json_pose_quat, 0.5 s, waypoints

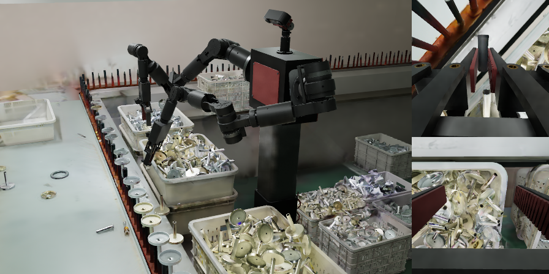R 435 -446 224, -2 -1 -100, -1 -100 1, 86. L 502 -157 143, 29 -29 -91, -76 -65 -4, 12. Camera 904 1671 935, -33 -88 -34, -94 35 0
{"right": {"position": [0.435, -0.446, 0.224], "rotation": [0.006, 1.000, -0.006, -0.011], "gripper": 0.086}, "left": {"position": [0.502, -0.157, 0.143], "rotation": [0.071, 0.887, -0.410, 0.197], "gripper": 0.012}}

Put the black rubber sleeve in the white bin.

{"left": {"position": [0.425, -0.239, 0.168], "rotation": [0.127, 0.840, -0.477, 0.224], "gripper": 0.006}}
